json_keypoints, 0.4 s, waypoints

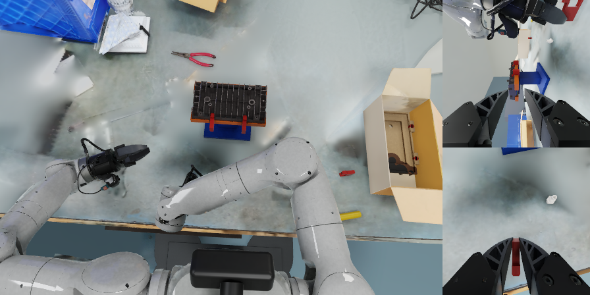R 249 123 45, 30 -8 -95, -25 -97 0, 12. L 365 268 161, 40 -92 0, 0 0 -100, 40. Camera 99 18 1038, 31 2 -95, 5 -100 0
{"right": {"points": [212.8, 133.0, 158.9, 252.9, 138.7, 44.8, 245.2, 108.1, 44.9]}, "left": {"points": [316.5, 377.8, 161.1, 364.4, 267.7, 131.5, 364.6, 268.0, 191.4]}}

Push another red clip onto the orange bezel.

{"right": {"points": [297.4, 126.4, 273.7, 349.2, 149.9, 167.5, 344.6, 130.9, 163.0]}, "left": {"points": [316.5, 377.8, 161.1, 364.5, 267.7, 131.5, 364.7, 268.1, 191.7]}}
